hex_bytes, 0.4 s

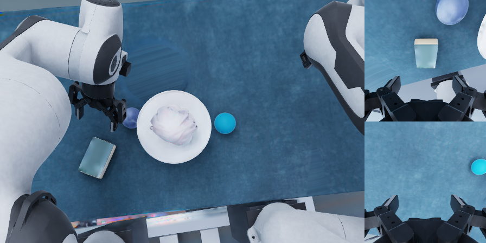R 332 723 318, 0 100 0, -95 0 -31, 85. L -220 832 191, -21 82 -54, 93 0 -36, 85. Camera 994, 0 97 22, 100 0 0

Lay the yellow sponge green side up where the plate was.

done
